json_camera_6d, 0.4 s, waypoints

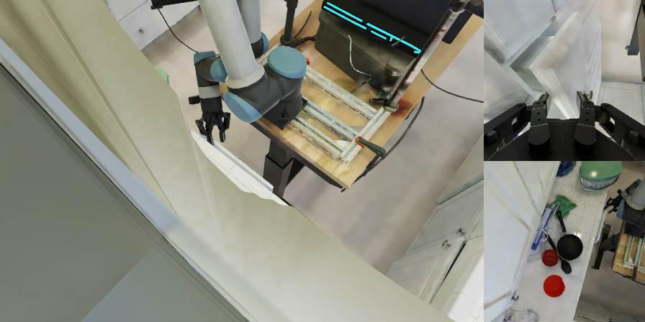R -92 -80 1236, 11 93 35, 79 -29 53, 40. Camera 1027, 0 -42 -91
{"arm": {"position": [-0.092, -0.080, 1.236], "rotation": [-0.599, -0.216, 0.771, 0.793, -0.295, 0.533], "gripper": 0.040}}

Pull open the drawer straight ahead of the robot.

{"arm": {"position": [-0.073, -0.102, 1.244], "rotation": [-0.614, -0.243, 0.751, 0.758, -0.446, 0.476], "gripper": 0.040}}
